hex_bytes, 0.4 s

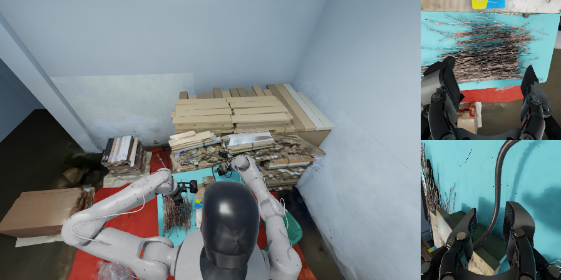R 66 1045 633, -67 73 15, 74 62 27, 33. L -145 923 373, 26 97 4, 15 0 -99, 76. Camera 1128, 1 74 67, 100 -2 0

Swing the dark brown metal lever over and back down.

86873369F7FE8027FFB838008008008008008005CA
